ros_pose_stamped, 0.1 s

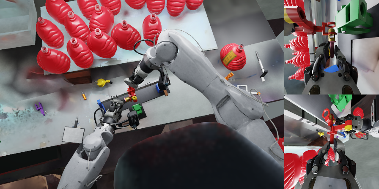R 507 -5 166, -11 61 -79, -80 41 43, 11. L 465 53 74, 75 -52 -42, -50 -2 -87, 12. Camera 163 35 1042, 31 -8 -95, -26 -97 0
right_pose: {position: {x: 0.5072, y: -0.0050, z: 0.1664}, orientation: {x: -0.446, y: 0.834, z: 0.310, w: 0.099}}
right_gripper: {position: 0.0106}
left_pose: {position: {x: 0.4654, y: 0.0534, z: 0.0737}, orientation: {x: -0.500, y: 0.677, z: -0.512, w: 0.173}}
left_gripper: {position: 0.0125}

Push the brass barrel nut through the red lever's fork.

right_pose: {position: {x: 0.5074, y: -0.0052, z: 0.1664}, orientation: {x: -0.446, y: 0.834, z: 0.310, w: 0.099}}
right_gripper: {position: 0.0000}
left_pose: {position: {x: 0.4656, y: 0.0460, z: 0.0737}, orientation: {x: -0.499, y: 0.678, z: -0.512, w: 0.172}}
left_gripper: {position: 0.0000}
